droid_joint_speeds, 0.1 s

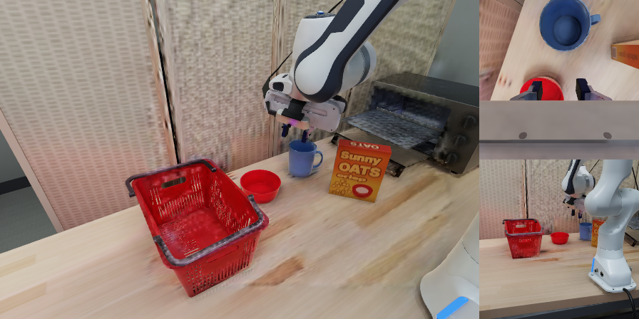R joints 8 -1 -8 -149 -7 156 -64, 469 2 180, 15 -4 -99, -89 -43 -11, 46. Camera 6 478 502, 72 -45 -53, -54 -84 -2

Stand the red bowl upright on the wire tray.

[0.12, 0.24, 0.13, -0.07, 0.70, 0.32, -0.50, 0.43]
